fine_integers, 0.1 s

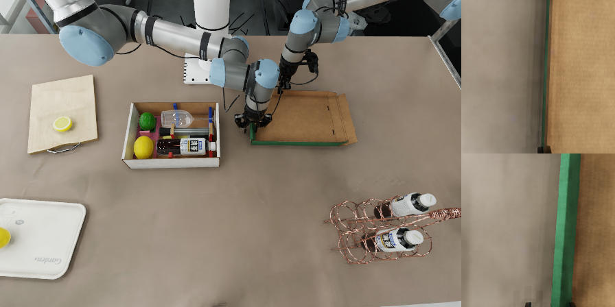R 384 139 26, 0 0 -100, 1 100 0, 40. L 201 287 38, 7 0 -100, 100 -2 7, 4. Camera 855 -9 799, -43 7 -90, 6 100 5
38364,13930,2562,-140,-31398,-13,4042,20090,28685,3815,22079,21603,739,381

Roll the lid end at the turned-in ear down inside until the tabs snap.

38350,15288,2784,-140,-31397,14,2202,20090,28685,3815,22079,21603,739,20
